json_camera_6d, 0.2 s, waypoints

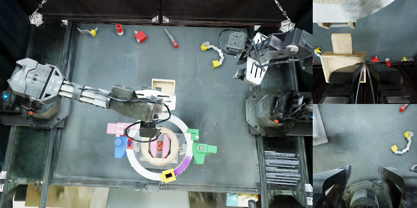R 258 -109 764, -31 16 94, 32 -91 26, 43. L -15 -47 812, 1 -26 97, -100 -7 -1, 3. Camera 1008, 0 -27 -96
{"right": {"position": [0.258, -0.109, 0.764], "rotation": [-0.898, -0.376, -0.228, 0.316, -0.912, 0.261], "gripper": 0.043}, "left": {"position": [-0.015, -0.047, 0.812], "rotation": [-0.067, 0.964, 0.257, -0.998, -0.066, -0.012], "gripper": 0.003}}

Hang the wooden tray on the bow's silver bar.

{"right": {"position": [0.257, -0.109, 0.764], "rotation": [-0.899, -0.374, -0.228, 0.311, -0.912, 0.269], "gripper": 0.044}, "left": {"position": [-0.014, -0.045, 0.808], "rotation": [-0.068, 0.964, 0.256, -0.997, -0.072, 0.008], "gripper": 0.000}}
